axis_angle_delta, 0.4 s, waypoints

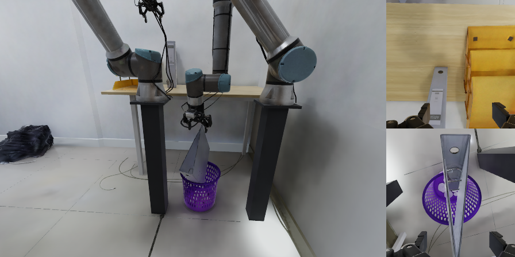R 11 67 -162, 31 -7 -95, 30 95 3, 87. L 367 376 422, 49 2 -87, -4 100 0, 87. Camera -804 40 149, 94 6 -35, 7 -100 1

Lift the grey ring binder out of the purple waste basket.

right position: 2.2 -0.5 -6.5; rotation: -0.98 0.03 -0.19 0.1
